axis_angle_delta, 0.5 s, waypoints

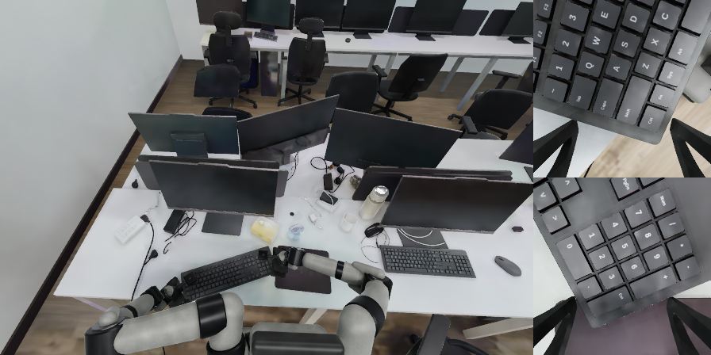R 357 24 48, 3 31 -95, 100 -5 2, 84. L 206 414 41, 19 -22 -96, -75 -66 0, 83. Camera -50 76 1176, 64 1 -77, 5 -100 3

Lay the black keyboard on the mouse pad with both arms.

right position: -2.2 -0.6 1.0; rotation: 0.56 0.25 0.79 4.9; gripper: 8.3
left position: 0.7 -5.6 0.6; rotation: -0.64 -0.69 -0.34 4.4; gripper: 8.1
